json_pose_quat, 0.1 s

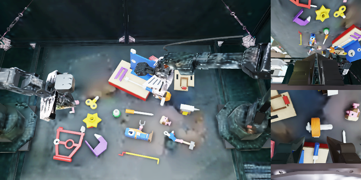R 138 -143 77, 0 1 -100, -93 36 0, 52. L 2 172 236, -2 -62 -79, 100 -1 -2, 0. Camera -313 -21 961, 45 -1 -89, -1 -100 1
{"right": {"position": [0.138, -0.143, 0.077], "rotation": [0.003, -0.564, 0.826, 0.002], "gripper": 0.052}, "left": {"position": [0.002, 0.172, 0.236], "rotation": [0.223, 0.671, 0.667, -0.237], "gripper": 0.000}}

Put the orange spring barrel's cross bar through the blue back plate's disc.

{"right": {"position": [0.139, -0.143, 0.064], "rotation": [0.004, -0.564, 0.826, 0.002]}}
